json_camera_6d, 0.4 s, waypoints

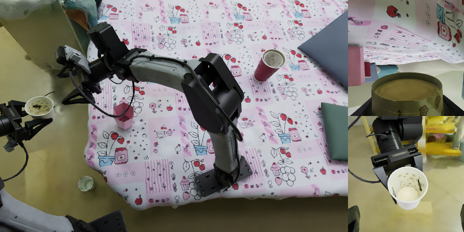R -310 -81 561, -90 43 2, -38 -82 42, 97. L -409 -5 616, 60 -30 74, -66 -72 24, 58. Camera 1161, 8 -41 -91
{"right": {"position": [-0.310, -0.081, 0.561], "rotation": [-0.204, -0.372, -0.905, -0.385, -0.820, 0.424], "gripper": 0.097}, "left": {"position": [-0.409, -0.005, 0.616], "rotation": [-0.456, 0.630, 0.629, -0.656, -0.716, 0.241], "gripper": 0.058}}

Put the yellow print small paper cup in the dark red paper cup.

{"right": {"position": [-0.329, -0.076, 0.564], "rotation": [-0.191, -0.376, -0.907, -0.397, -0.815, 0.422], "gripper": 0.097}, "left": {"position": [-0.400, -0.015, 0.594], "rotation": [-0.388, 0.659, 0.645, -0.708, -0.661, 0.250], "gripper": 0.057}}
